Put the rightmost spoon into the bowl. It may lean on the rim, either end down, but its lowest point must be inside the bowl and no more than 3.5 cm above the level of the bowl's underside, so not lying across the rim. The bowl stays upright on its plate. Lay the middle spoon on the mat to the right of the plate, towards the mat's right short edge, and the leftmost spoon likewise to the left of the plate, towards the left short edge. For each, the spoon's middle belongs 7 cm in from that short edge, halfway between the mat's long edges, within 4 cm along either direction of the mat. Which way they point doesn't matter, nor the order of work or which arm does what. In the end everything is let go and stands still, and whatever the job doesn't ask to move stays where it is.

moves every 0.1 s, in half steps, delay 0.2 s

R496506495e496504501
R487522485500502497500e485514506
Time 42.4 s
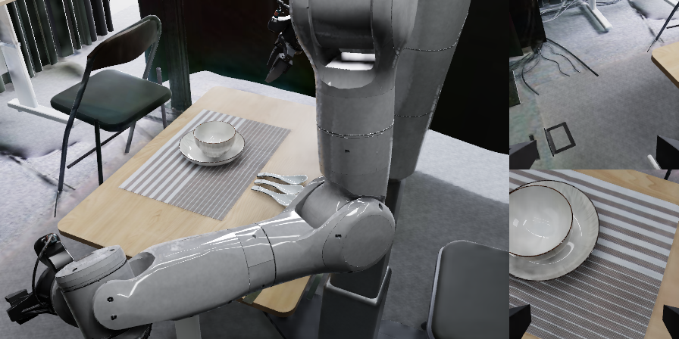C536 R508656577445584503506500600080e597548556 L418653390444558559574503567080e527616384

R478546467501506494500e470528510
R473568443498508491500e460544512
R475584419496510488500e453560510
R479592401495512486500e452574503
R490598386494512485500e455584493
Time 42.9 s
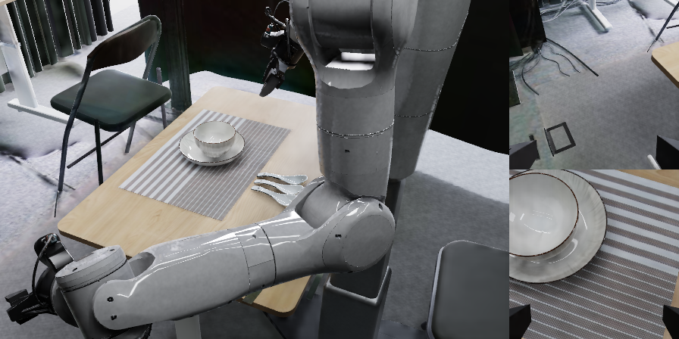C536 R504667570450586508512498599080e591555557 L418653390444558559574503567080e527616384

R505598375493514483500e461588484
R519590371491514482500e469586475
R529576374490512480500e479580471
R531558390491512482500e487568470
R525540412493510488500e493552473
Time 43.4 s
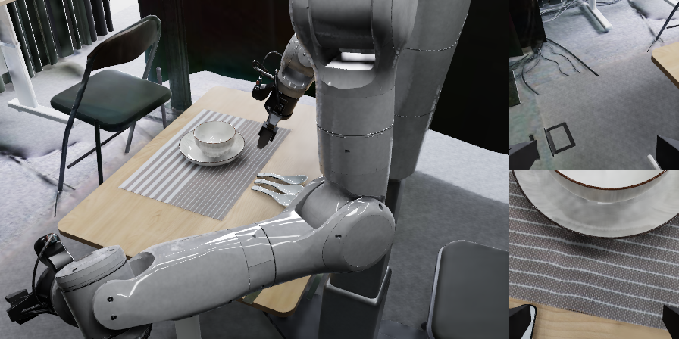C536 R506690543465593510524499597080e582574555 L418653390444558559574503567080e527616384

R516524444497504492500e497532482
R507510475e498514491
R501502494
hold
hold
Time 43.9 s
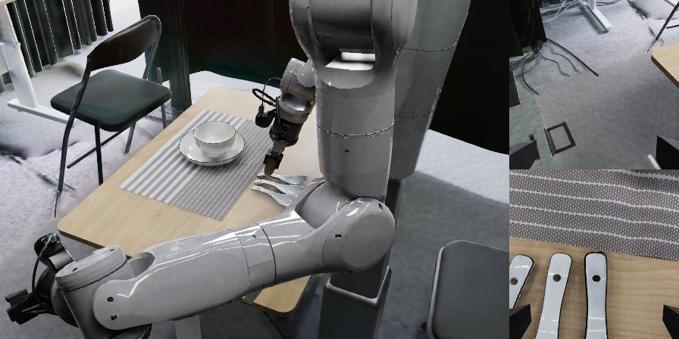C536 R510698528474596508529500596080e580584550 L418653390444558559574503567080e527616384

hold
R498506501499500498460
R496512501500498500460
R494514502500498500460
R494512502500500500477
R494512502500500500490
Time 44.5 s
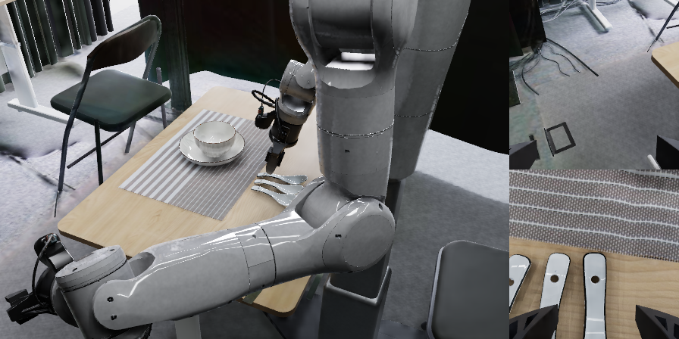C536 R510699528474596508529500596041e580585550 L418653390444558559574503567080e527616384

R494512499
R496510501
R494510502
R494510502
R494508499
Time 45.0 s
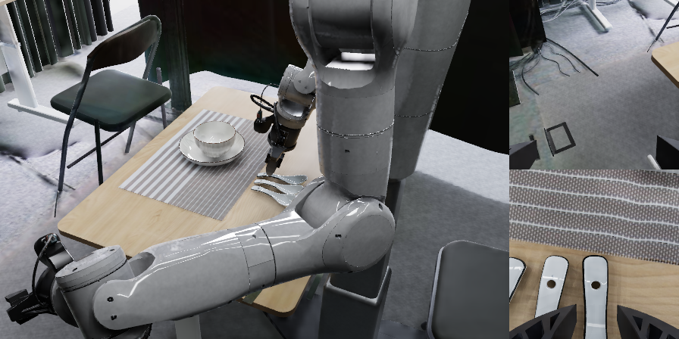C536 R510702529474596508529500596025e579586549 L418653390444558559574503567080e527616384

R496508501
R496508501
R496508501
R494506499
R493506500
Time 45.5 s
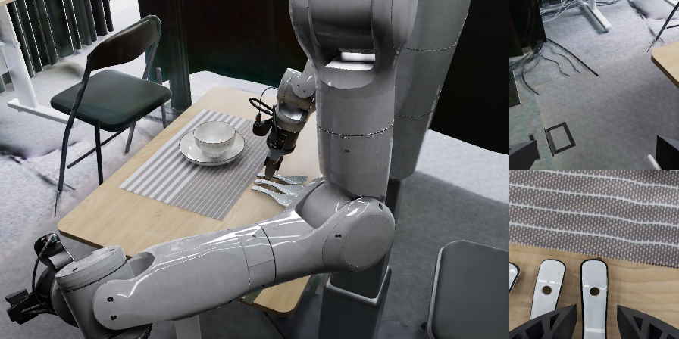C536 R509705529474596508529500596025e578588548 L418653390444558559574503567080e527616384

R494508502
R496508501
R496508501
R496508501
R496504501
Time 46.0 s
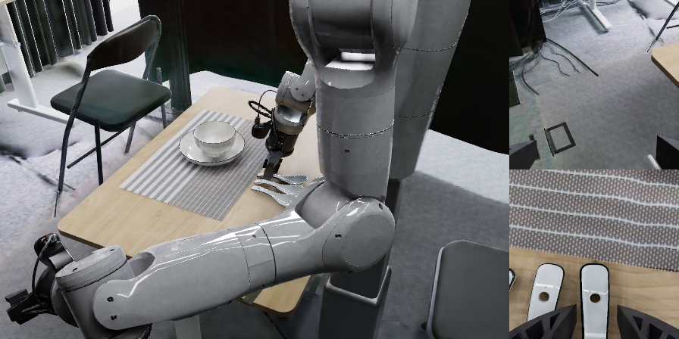C536 R508707529474596508529500596025e577589547 L418653390444558559574503567080e527616384

hold
hold
hold
R497500500500500500475
R498500501500500500475
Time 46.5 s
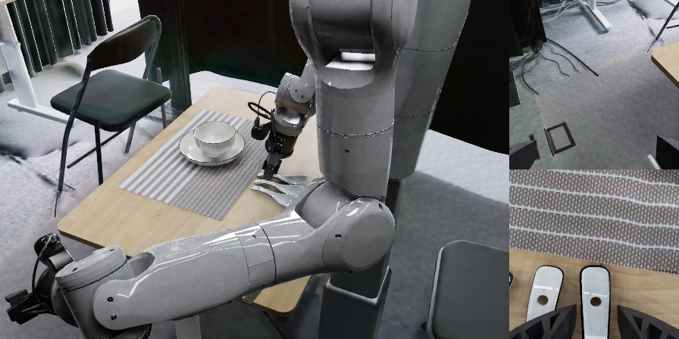C536 R508707529474596508529500596025e576590547 L418653390444558559574503567080e527616384

R500500500500500500486
R500500500500500500486
R500500500500500500486
R500494500
R500488500
R500478500
R500472503
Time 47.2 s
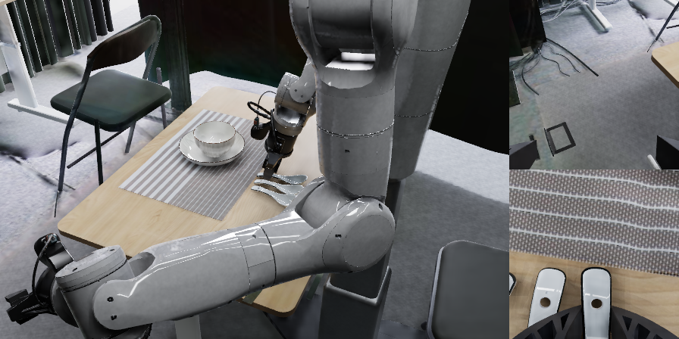C536 R508707529474596508529500596015e576589547 L418653390444558559574503567080e527616384

R497468502
R498468501
R498476501
R498476504
R496472505
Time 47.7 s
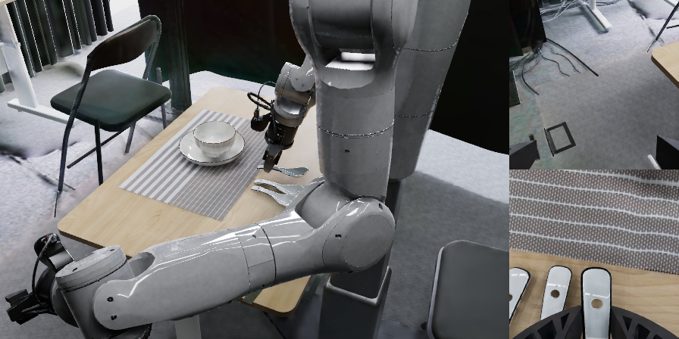C536 R508700529474596508529500596015e578586549 L418653390444558559574503567080e527616384

R494468505
R494470505
R494470505
R494468505
R495478504
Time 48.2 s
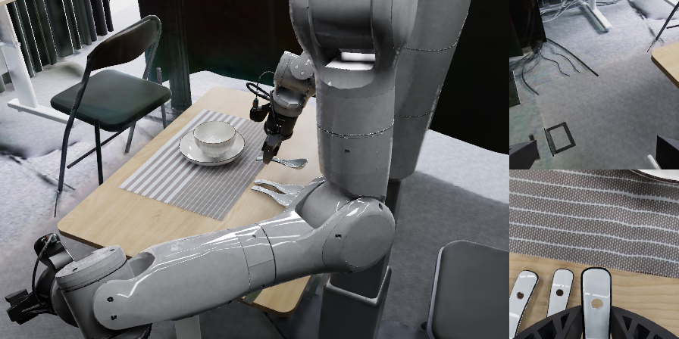C536 R507694529474596508529500596015e579583551 L418653390444558559574503567080e527616384

R494480505
R490478507
R486472511
R486472511
R487472510
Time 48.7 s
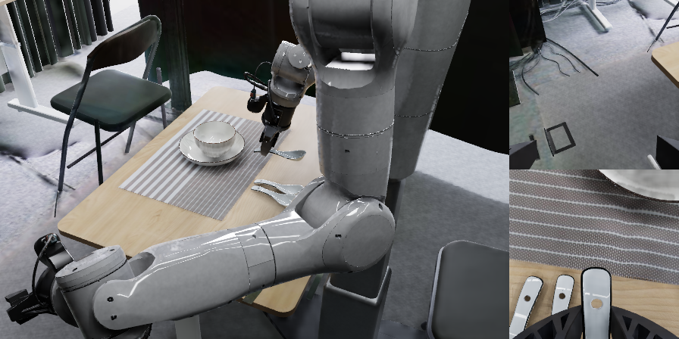C536 R505688530474596508529500596015e580580552 L418653390444558559574503567080e527616384

R489474508
R493486508
R498494504
hold
hold
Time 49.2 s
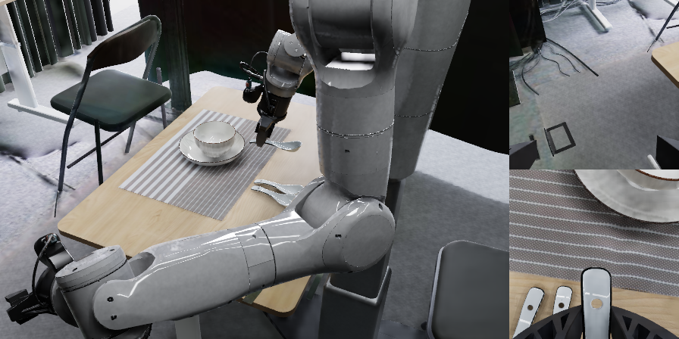C536 R503683532474596508529500596015e580578553 L418653390444558559574503567080e527616384

hold
R486500511501502502490e496504498
R446498538506506508490e482518493
R397494569511512514490e462536486
R365486593513520518490e446548478
R354480603510526517490e433554470
R365480600506530515490e427552465
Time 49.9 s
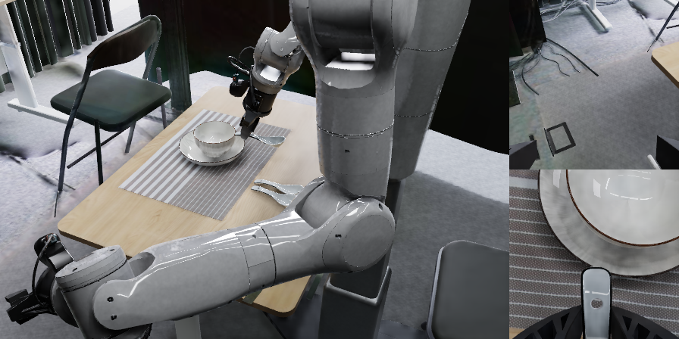C536 R490682542469594515535497594015e575582551 L418653390444558559574503567080e527616384

R387484586502532513490e427546462
R416494565497528510490e434538462
R444502542494522505490e448528466
R469504523496514501490e466516478
R488502507498506501490e484506489
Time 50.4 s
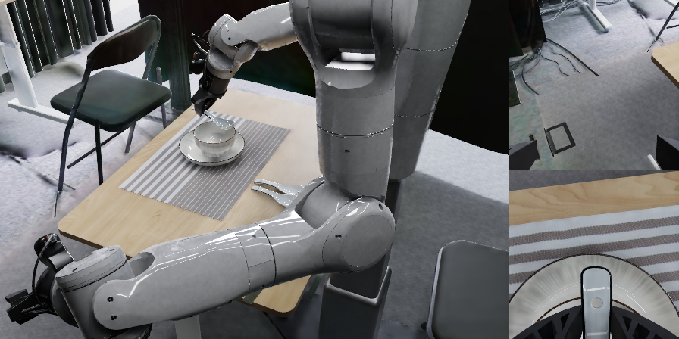C536 R462679564464590526556499583015e559593543 L418653390444558559574503567080e527616384

hold
hold
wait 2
R500506500507500510490
R498512501515500521490
R505522496519500523490
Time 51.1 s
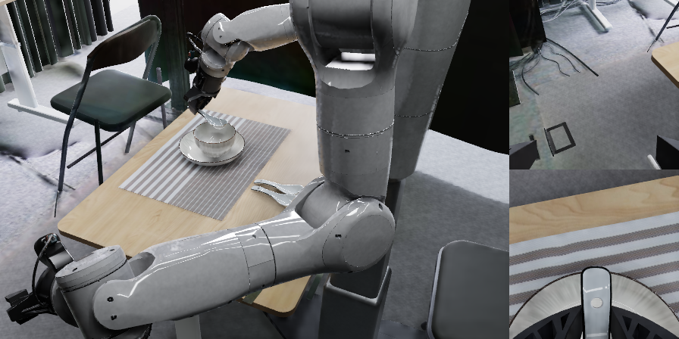C536 R459679566463589527560500580015e556595541 L418653390444558559574503567080e527616384

R506524495521500525490
R505524494520498527490
R506524495520498527490
R506524495519500523490
R505524494517500520490
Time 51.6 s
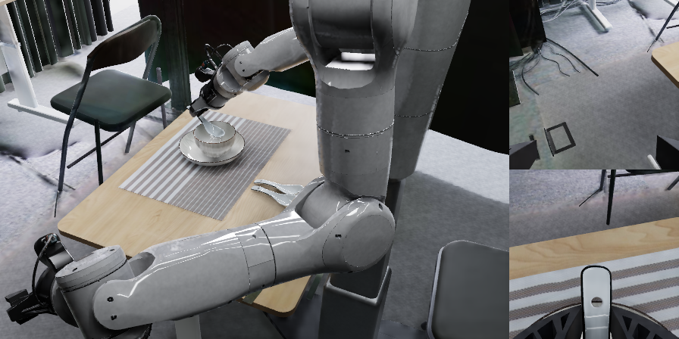C536 R458682567443570543560500580015e564599538 L418653390444558559574503567080e527616384

R504522492512498516490
R506520495508498511490
R503514498505500506490
R502512496502500503490
R499506496501500502516
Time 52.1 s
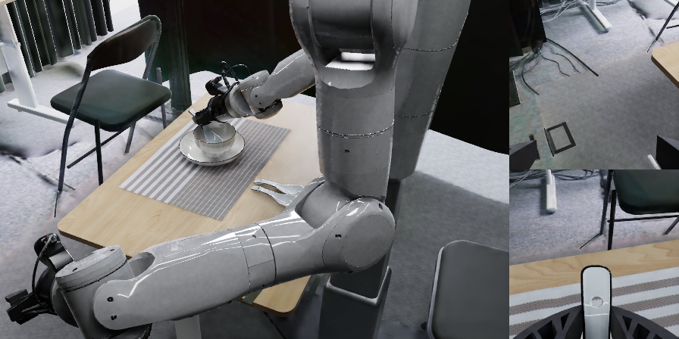C536 R458686566433554550560500580015e566603534 L418653390444558559574503567080e527616384

R500506497500500500516
R500502497500500500513
hold
hold
hold
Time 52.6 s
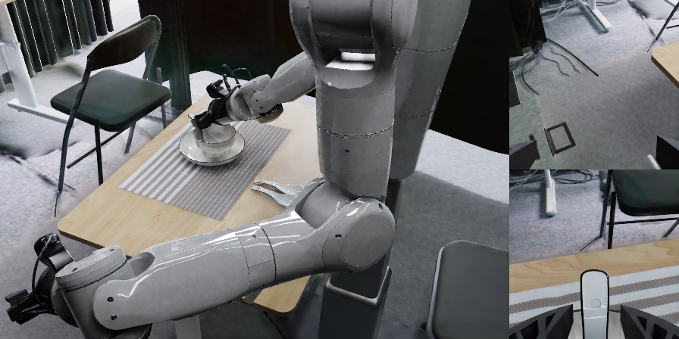C536 R458687566432553551560500580029e566604533 L418653390444558559574503567080e527616384

hold
R510496493
R516488488
R519486486
R518488487
R510482493
R503474500
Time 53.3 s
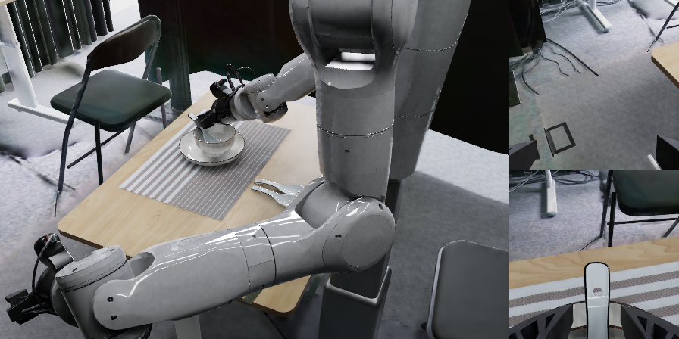C536 R461685563432553551560500580030e569603534 L418653390444558559574503567080e527616384

R500468503
R501470502
R501470502
R500476503
R500476503
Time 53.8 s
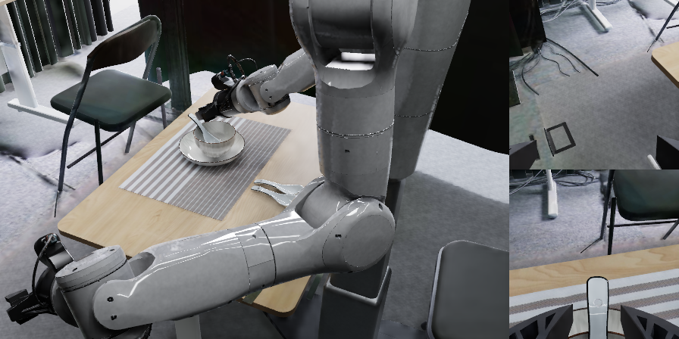C536 R462678563432553551560500580030e572600537 L418653390444558559574503567080e527616384

R501474502
R501470502
R501470502
R498470501
R498478501
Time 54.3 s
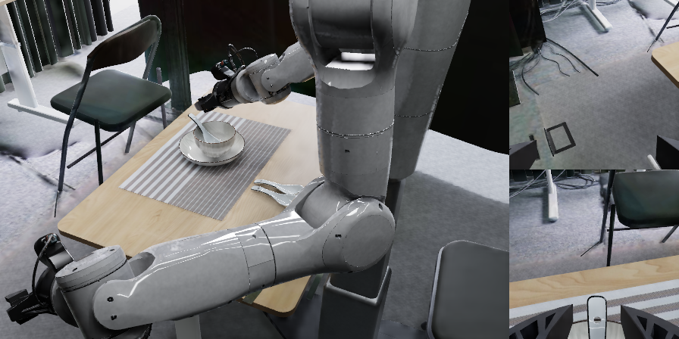C536 R462672563432553551560500580030e575598540 L418653390444558559574503567080e527616384

R501490502
R501498502
hold
hold
hold
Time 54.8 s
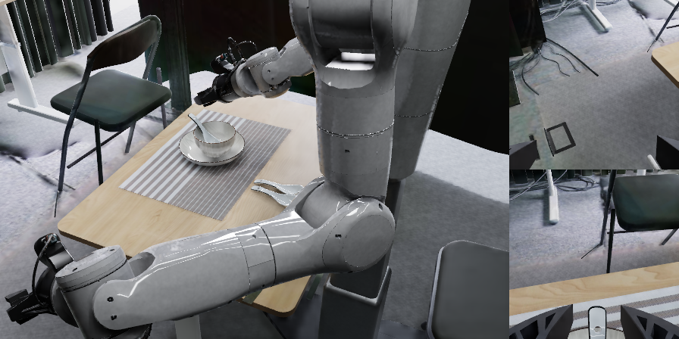C536 R462668563432553551560500580030e577596541 L418653390444558559574503567080e527616384

R551546448492492486500e523496501
R679636325475478456500e570484501
R656618350480482463500e559488499
R716614311471478454500e566478498
R715578324471480457500e562470504
R654556379479486468500e542482499
R531504477498496494500
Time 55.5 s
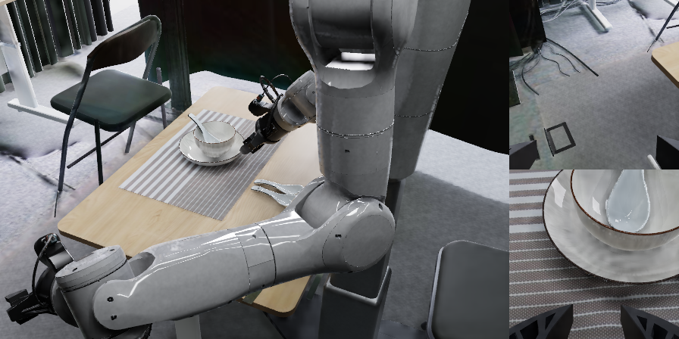C536 R501692527447579530548499588030e587593541 L418653390444558559574503567080e527616384

R496496505
hold
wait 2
R496510501500500500495
R492518503500500500495
R492518503
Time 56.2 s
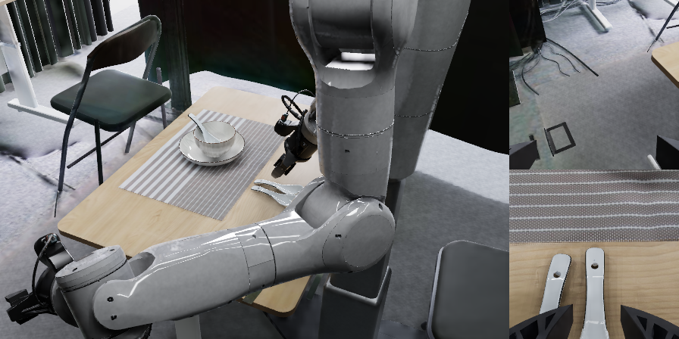C536 R512696518452585524544500590029e592592541 L418653390444558559574503567080e527616384

R492516503
R491516502
R490514503
R492512503
R492510503
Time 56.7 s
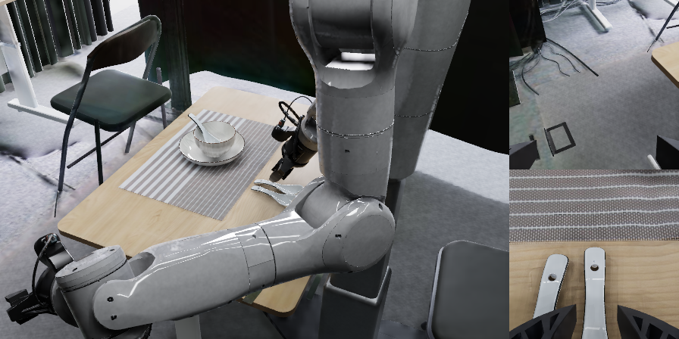C536 R511701519453585524544500590026e591594539 L418653390444558559574503567080e527616384

R494510502
R494510502
R494508502
R492508503
R494508502
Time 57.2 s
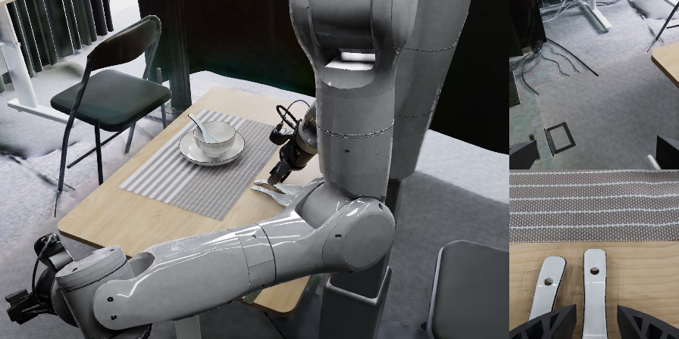C536 R510703520453585524544500590026e590596538 L418653390444558559574503567080e527616384

R496506501
R496504501
R494506502
R494508502
R494508502
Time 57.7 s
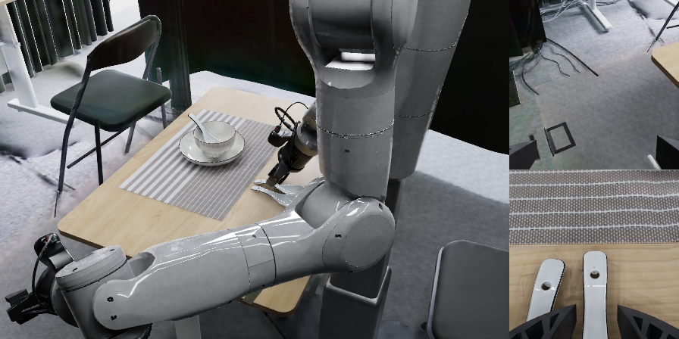C536 R509705520453585524544500590026e589597537 L418653390444558559574503567080e527616384

R494506502
R494506502
R494506502
R494506502
R496502501
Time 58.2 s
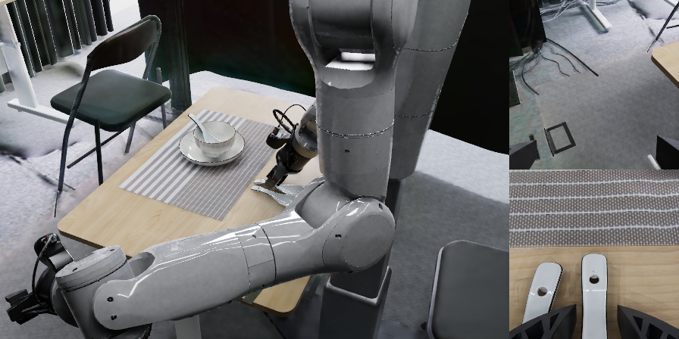C536 R508707521453585524544500590026e588598537 L418653390444558559574503567080e527616384

hold
hold
hold
R497500500498502501475
R499500498498502501475
R500500500500500500487
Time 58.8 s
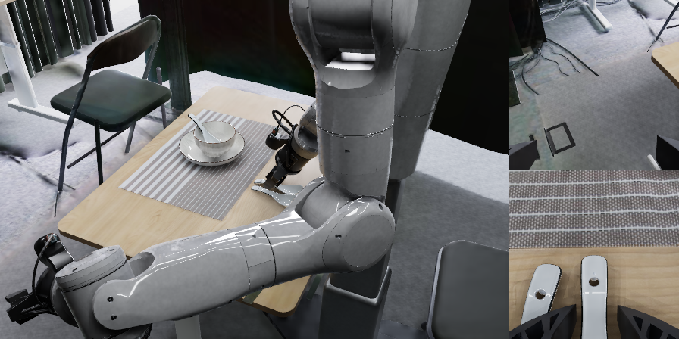C536 R508707521453585524544500590020e588598536 L418653390444558559574503567080e527616384

R500500500500500500487
R500500500500500500487
R500494500
R500488500
R502480503
R504474505
R504470505
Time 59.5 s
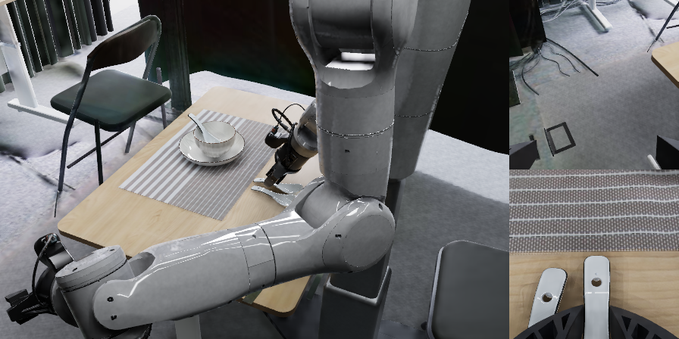C536 R507705520452585524544500590015e588597537 L418653390444558559574503567080e527616384

R504470505
R502484503
R505490514
R510488520
R512484526
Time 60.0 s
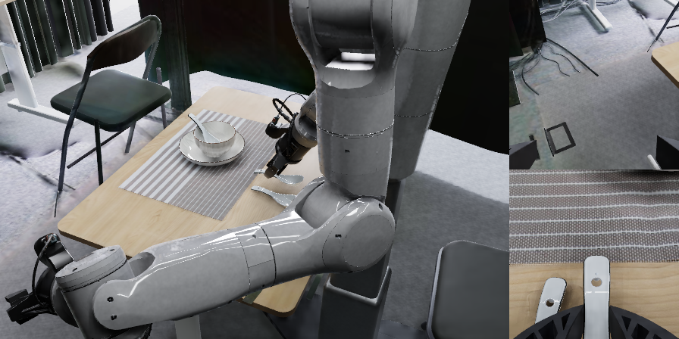C536 R507700521452585524544500590015e589594540 L418653390444558559574503567080e527616384

R511484524
R509484526
R509484526
R508486521
R509490523
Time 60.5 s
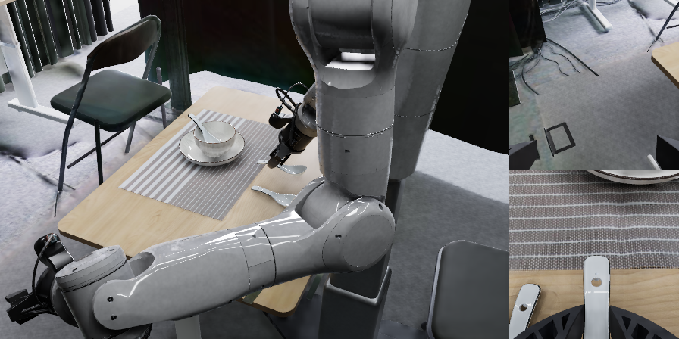C536 R510696527452585524544500590015e591589543 L418653390444558559574503567080e527616384

R509492526
R509492528
R507490530
R507490530
R508490531
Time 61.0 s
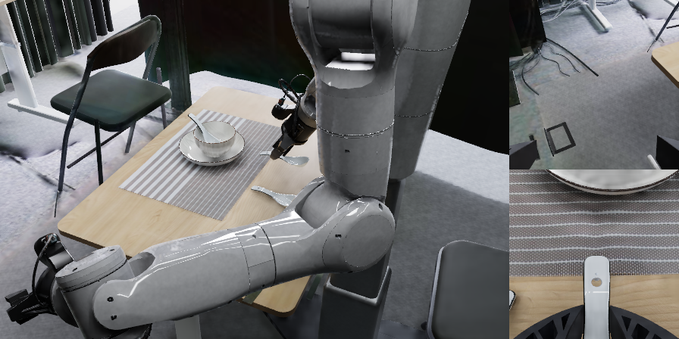C536 R511693533452585523544500590015e593584546 L418653390444558559574503567080e527616384

R509490528
R509492526
R507494522
R507496522
R507496522
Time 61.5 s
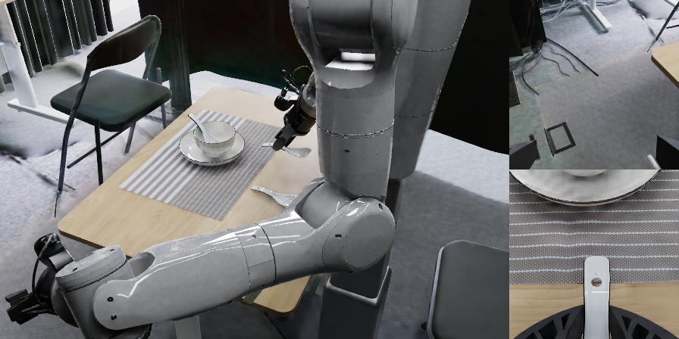C536 R513691539452585524544500590015e594579549 L418653390444558559574503567080e527616384

R507496522
R506498518
R505498516
R505498516
R503498515
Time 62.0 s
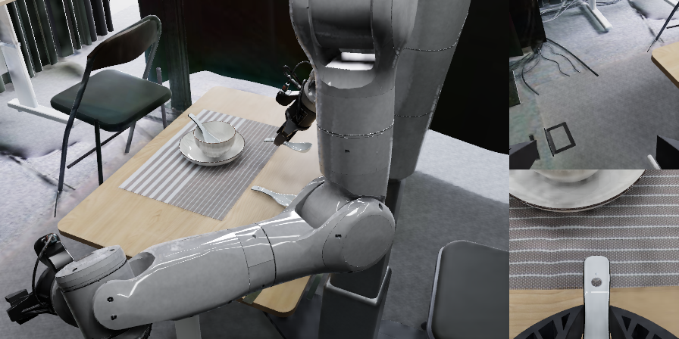C536 R514690544452585523544500590015e594576550 L418653390444558559574503567080e527616384

R503498515
R504498512
R504498512
R503498510
R503498510
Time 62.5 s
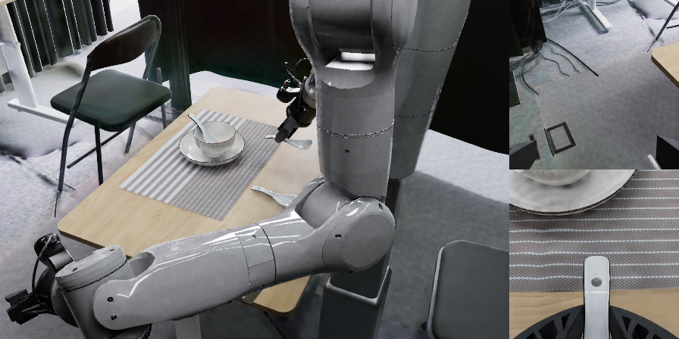C536 R515689546452585523544500590015e594575551 L418653390444558559574503567080e527616384

R504500512
R504500512
R504498512
R503498510
R504498512
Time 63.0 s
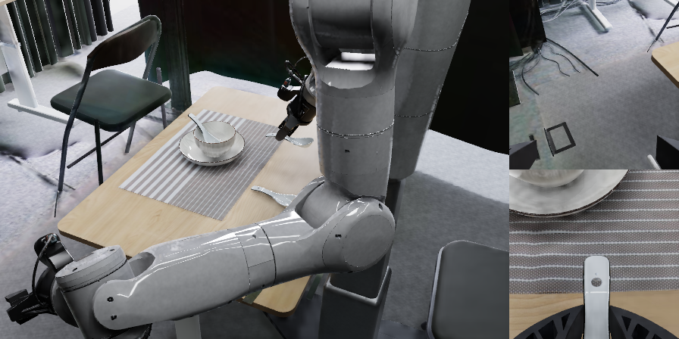C536 R515689548452585523544500590015e595574551 L418653390444558559574503567080e527616384

R504498512
R503498510
R501500504
hold
hold
